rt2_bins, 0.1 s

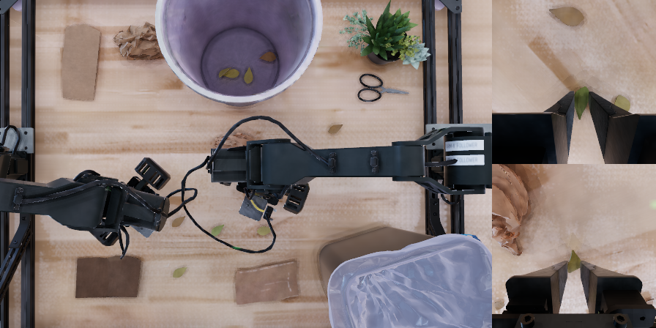R -55 -56 26, -32 11 -94, -38 -92 2, 14. L -74 188 28, -9 -9 -99, -75 66 1, 15. Camera -12 -25 856, 2 -1 -100, -1 -100 1

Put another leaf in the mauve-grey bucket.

0 128 127 142 128 128 128 255 140 128 142 128 128 128 255
